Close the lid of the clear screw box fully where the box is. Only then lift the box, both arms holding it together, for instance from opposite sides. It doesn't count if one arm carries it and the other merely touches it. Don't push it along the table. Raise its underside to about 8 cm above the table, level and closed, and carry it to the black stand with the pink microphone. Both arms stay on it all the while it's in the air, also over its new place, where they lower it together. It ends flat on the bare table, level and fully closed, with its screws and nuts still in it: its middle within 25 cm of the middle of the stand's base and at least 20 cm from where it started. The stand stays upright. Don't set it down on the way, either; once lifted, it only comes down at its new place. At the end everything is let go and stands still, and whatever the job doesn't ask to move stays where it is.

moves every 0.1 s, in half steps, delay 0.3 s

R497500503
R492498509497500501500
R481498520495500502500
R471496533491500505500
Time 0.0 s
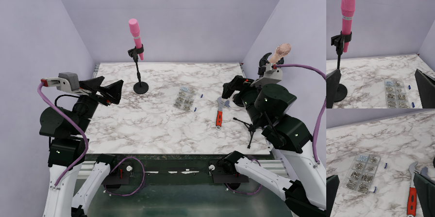C560 R574616341504517598598516493087 L457598335535473590588476459088

R457488545492500509500
R445482552492500514500
R430484561490500518500
R416492568488500519500
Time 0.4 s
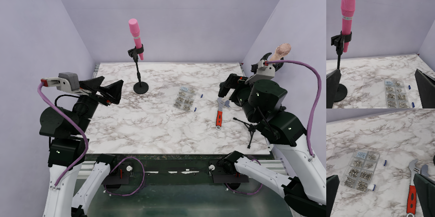C560 R570619346505524597599514492087 L457598335535473590588476459088

R404504576485502520500
R397512582485502520500
R389524585482504521500
R383540589482506521500
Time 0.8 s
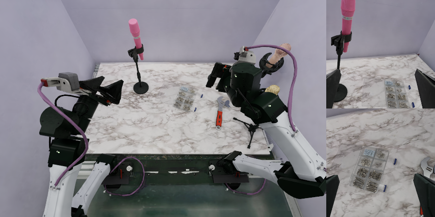C560 R558622358504533594598516490087 L457598335535473590588476459088

R375558588481508520500
R372576584481510520500
R372590580481512518500
R374602574481512518500
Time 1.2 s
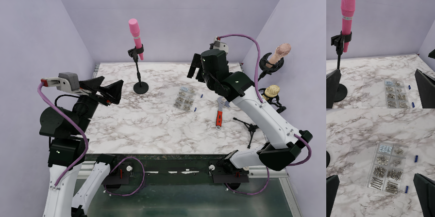C560 R541631374504545589597519486087 L457598335535473590588476459088

R378612565482514516500
R384622557483516514500
R391628547484516513500
R400634535484516511500
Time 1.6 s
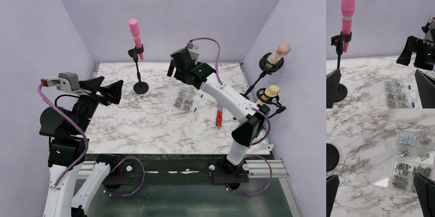C560 R521651387506556583596521479087 L457598335535473590588476459088

R413634526487516510500
R425628518490516509500
R434620511491516507500
R443606506492516508500
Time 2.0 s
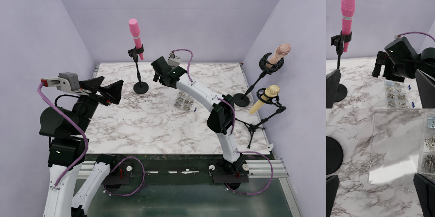C560 R505676395509565575594520472087 L457598335535473590588476459088

R454590502495514507500
R467572497496512505500
R474550495498510504500
R479522498502508505500
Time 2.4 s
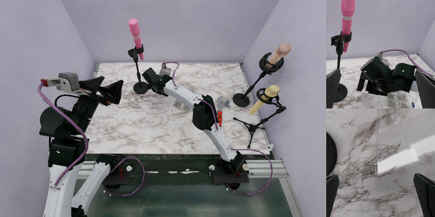C560 R496698396512571570592519465087 L457598335535473590588476459088

R486500496505506504500
R490488498505506504500
R492484499506504502500
R492484499
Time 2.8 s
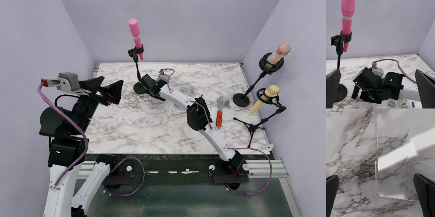C560 R494707396514573567590519462087 L457598335535473590588476459088

R492484499
R492484499
R494484499
R497488501
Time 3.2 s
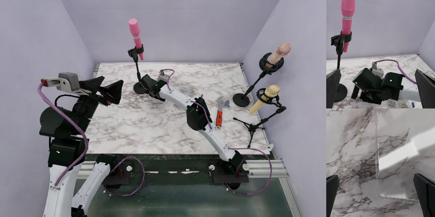C560 R494707396514573568590519461087 L457598335535473590588476459088

R504496502
R508500501
R507500503
R506502502
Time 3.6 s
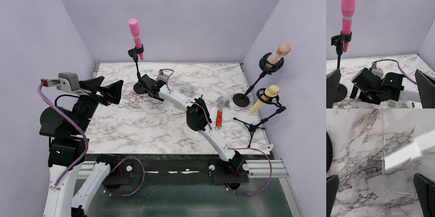C560 R492705395513571569590521461087 L457598335535473590588476459088

hold
hold
hold
R501508503498498499460
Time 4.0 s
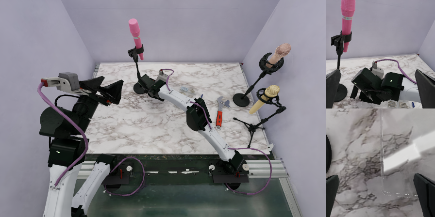C560 R492705396514571569590521461087 L457598335535473590588476459088

R502512505496496498460
R501518503497496497460
R499522502497496497468
R499522497495496496473
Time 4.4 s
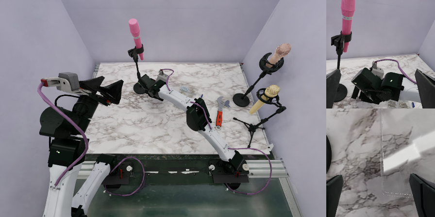C560 R492705396514571569590521461049 L457598335535473590588476459088

R500522500495496496485
R502518501
R501518498
R503516499
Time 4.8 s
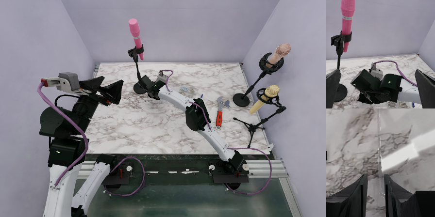C560 R493708396515572568590519460018 L457598335535473590588476459088

R501516498496496498500
R503522497495496496500
R503524497495496496500
R502524496495496496500
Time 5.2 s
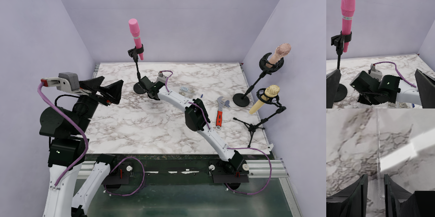C560 R493710396515572568590518460018 L457598335535473590588476459088

R503528497493496495500
R504534495493496495500
R504534495493496495500
R500500500500500500500
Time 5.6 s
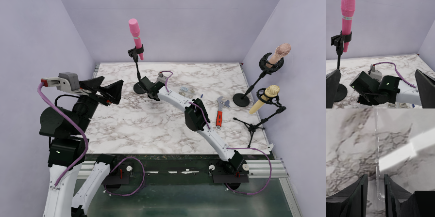C560 R493710396516572568590518460018 L457598335535473590588476459088

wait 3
R504508500
R505514498499500497500
R505518498
R504518495497500497482
R506518496497500497482
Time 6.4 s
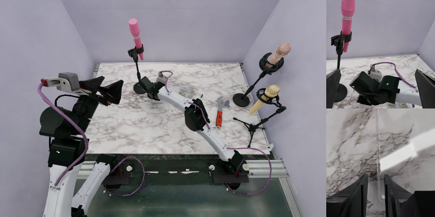C560 R492710396515571568590519460018 L457598335535473590588476459088

R504516495494500498489
R503516497
R502516496
R501516494
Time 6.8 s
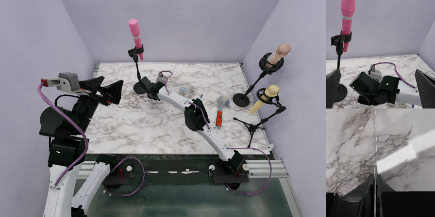C560 R493710396516571568590518460002 L457598335535473590588476459088

R498506495497498501498
R496496498
R496498498
R496498498
R497498497
R497498497
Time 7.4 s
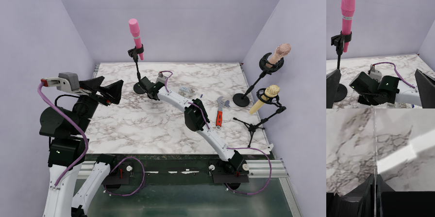C560 R493710396517571568590518460002 L457598335535473590588476459088

R497498497
R497498497
hold
hold
hold
R497498497
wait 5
R500470511506500507506 L502506510498500504495
R500442524512500512500 L506512522498502506495
R500424530515500515500 L507516529497502507492
R495406533519500521500 L513530551494504515492
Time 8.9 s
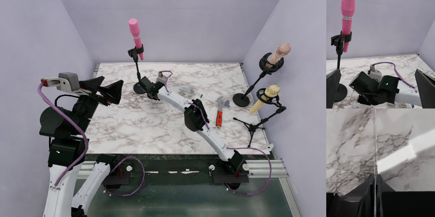C560 R493710396517571568590517460002 L457598335535473590588476459087

R495388537526502526500 L517538566491506520492
R495390537526504524500 L514532558494504519492
R496390535526504524500 L512538564496506520492
R496398535527506523500 L511536561498508521492
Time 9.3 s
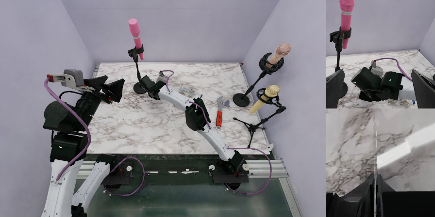C560 R493708396512573567589522461003 L459602341537479590588477458075

R498412530525506522500 L511538566499510522492
R498418530524506519500 L509528554501508518492
R499414528524506519500 L509536554501510518492
R501410529524506521500 L508538551503510519492
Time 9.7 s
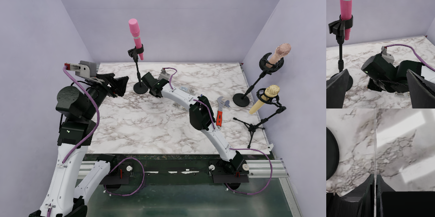C560 R493702397507571570588529462002 L461610351541490591589482458065

R503406528525506524500 L508540558504512521492
R503408529525506522500 L508528547505510518492
R503408528525508522500 L507536549504510517492
R503408528525508522500 L505540548504512515492
